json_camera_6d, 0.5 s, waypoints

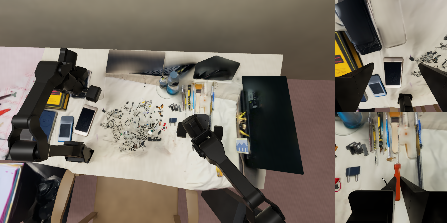R 136 66 856, 6 -28 96, 100 9 -4, 5. L -365 -74 833, 0 23 97, 96 28 -6, 85. Camera 912, 0 -20 -98
{"right": {"position": [0.136, 0.066, 0.856], "rotation": [0.079, -0.957, -0.281, 0.995, 0.092, -0.036], "gripper": 0.005}, "left": {"position": [-0.365, -0.074, 0.833], "rotation": [0.285, -0.932, 0.225, 0.958, 0.278, -0.064], "gripper": 0.085}}

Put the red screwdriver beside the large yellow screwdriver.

{"right": {"position": [0.157, 0.185, 0.856], "rotation": [0.036, -0.959, -0.281, 0.998, 0.046, -0.029], "gripper": 0.000}, "left": {"position": [-0.365, -0.074, 0.833], "rotation": [0.285, -0.932, 0.224, 0.959, 0.278, -0.064], "gripper": 0.086}}
